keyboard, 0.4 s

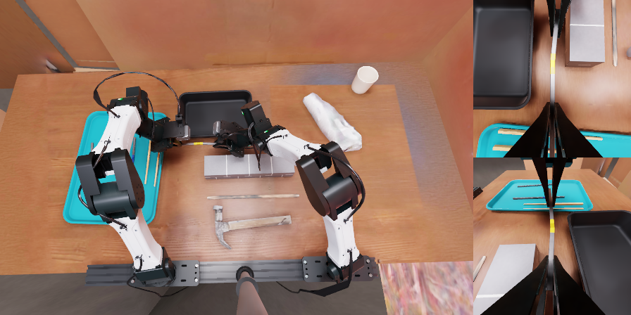R -77 842 362, -85 53 3, 4 0 100, 6. L -204 826 361, 47 88 2, 5 0 -100, 7. Camera 913, -1 94 35, 100 1 0

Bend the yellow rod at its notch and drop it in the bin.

R> a4 r1 s14 e15 x6 L> d5 r1 s19 q15 x7
